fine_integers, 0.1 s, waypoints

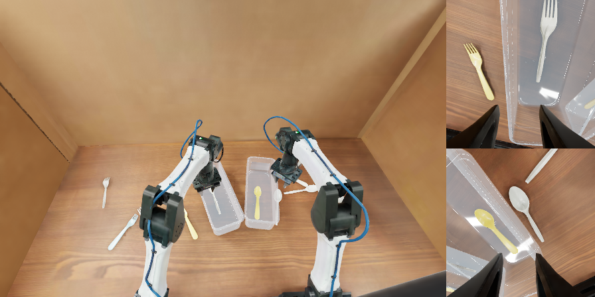R 386 -210 158, -3 1 -100, -68 -74 1, 33. L 368 88 147, -6 2 -100, 33 -94 -4, 42. Camera -66 52 891, 66 -4 -75, -5 -100 1
38589,-20984,15825,29234,-11399,-402,3325,36761,8760,14710,-30668,-5176,854,4180

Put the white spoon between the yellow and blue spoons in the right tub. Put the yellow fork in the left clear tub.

41630,-30110,12718,25681,-18063,-206,3362,31370,15275,13445,-30724,-6056,292,4206
